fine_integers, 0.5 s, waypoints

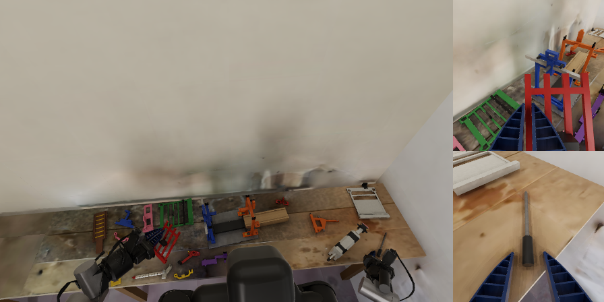R 213 -674 9, 60 -59 -54, -70 -71 0, 37. L 328 301 269, 67 -67 -32, -71 -71 0, 8. Camera -65 41 1203, 65 -4 -76, -9 -100 -3
21286,-67396,902,22984,-9387,12499,3697,32814,30105,26895,20757,-8590,14817,786

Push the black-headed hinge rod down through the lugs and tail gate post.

21561,-67468,800,23028,-9289,12560,0,32844,30083,26917,20747,-8600,14823,0
